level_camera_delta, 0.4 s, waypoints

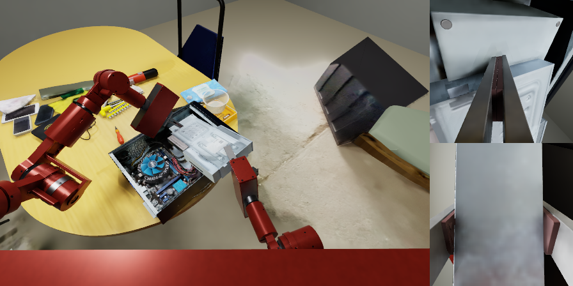R 47 531 351, -26 23 94, 18 97 -18, 46. L -117 575 505, 56 81 18, 53 -52 67, 0. Base. Head 0 53. Camera 655, 0 80 60, 100 -1 0

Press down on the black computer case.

R498500499500500502517 L502500498499502499500 B500500500 E500499
